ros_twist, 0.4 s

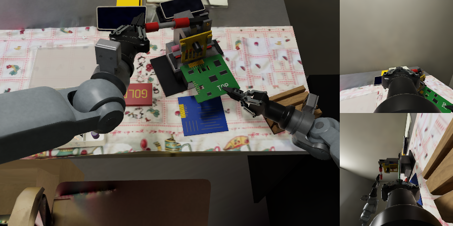R 599 -176 84, 54 84 1, 1 0 -100, 4. L 706 38 274, 94 -30 -18, -30 -95 0, 3. Camera 111 13 876, 47 -3 -88, -7 -100 0

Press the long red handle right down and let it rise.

right_twist: {linear: {x: 0.025, y: 0.008, z: 0.002}, angular: {x: 0.01, y: 0.00, z: -0.01}}
right_gripper: {position: 0.000}
left_twist: {linear: {x: 0.000, y: 0.000, z: 0.000}, angular: {x: 0.00, y: 0.00, z: 0.00}}
left_gripper: {position: 0.003}
